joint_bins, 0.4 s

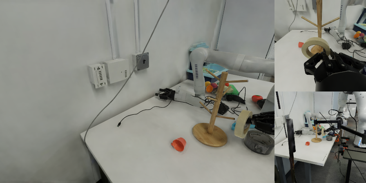R joints -10 20 -18 -151 146 121 12, 490 -178 156, 89 2 -45, 2 -100 0, 22. Camera 428 471 551, 70 -55 -45, -64 -77 -5

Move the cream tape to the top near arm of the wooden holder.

128 79 130 118 123 167 134 0
